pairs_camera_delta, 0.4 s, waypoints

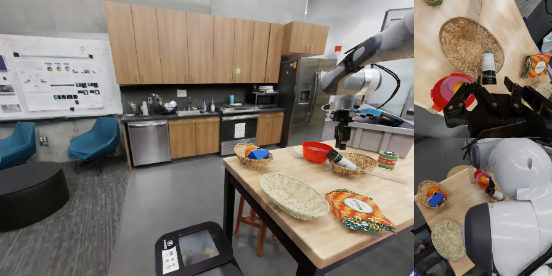R 598 44 745, -4 99 9, -45 7 -89, 69. Camera 414, -1 -94 -33

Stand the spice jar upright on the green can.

position x=+6 y=+61 z=+9 rotation rx=+0.6 ry=-2.4 rz=-0.8 grip=+1
